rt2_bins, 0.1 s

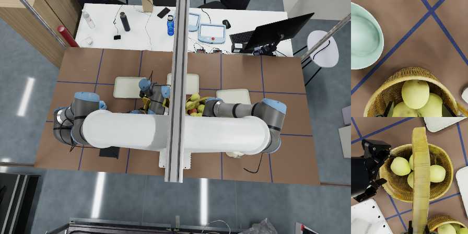R 326 132 263, -6 -25 -97, 93 -36 4, 21. L 286 238 111, 35 -14 -93, 70 70 15, 87. Camera -171 -12 1587, 29 2 -96, 5 -100 0

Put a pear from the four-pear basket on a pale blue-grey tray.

0 128 128 128 128 128 128 254 128 128 128 129 128 128 1
